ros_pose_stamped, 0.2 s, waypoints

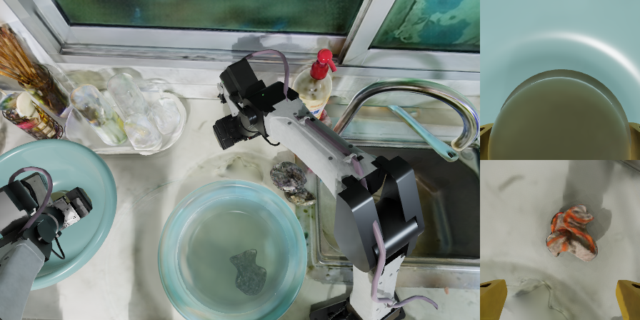R 468 -108 87, 34 9 -94, 18 -98 -3, 77. L 415 350 37, 52 13 -85, 27 -96 1, 85. Camera 140 0 754, 35 -12 -93, -29 -96 1
right_pose: {position: {x: 0.4677, y: -0.1079, z: 0.0873}, orientation: {x: -0.980, y: -0.088, z: -0.175, w: 0.032}}
right_gripper: {position: 0.0771}
left_pose: {position: {x: 0.4151, y: 0.3504, z: 0.0373}, orientation: {x: -0.951, y: -0.135, z: -0.276, w: 0.031}}
left_gripper: {position: 0.0846}

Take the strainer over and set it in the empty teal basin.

right_pose: {position: {x: 0.4736, y: -0.1123, z: 0.0933}, orientation: {x: -0.979, y: -0.086, z: -0.183, w: 0.017}}
right_gripper: {position: 0.0779}
left_pose: {position: {x: 0.4060, y: 0.3548, z: 0.0210}, orientation: {x: -0.953, y: -0.143, z: -0.263, w: 0.038}}
left_gripper: {position: 0.0434}
